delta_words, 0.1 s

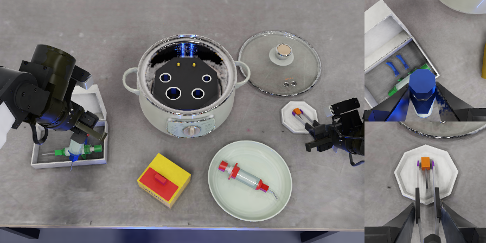R 330 710 352, -24 78 58, 94 4 33, 28. L -210 587 302, 8 96 28, 87 7 -49, 28. Camera 754, 0 88 47, 100 0 0

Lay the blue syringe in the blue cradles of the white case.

R right 0 tipaway 0 close 1 L left 8 down 9 away 7 cw 7 tipleft 9 close 12
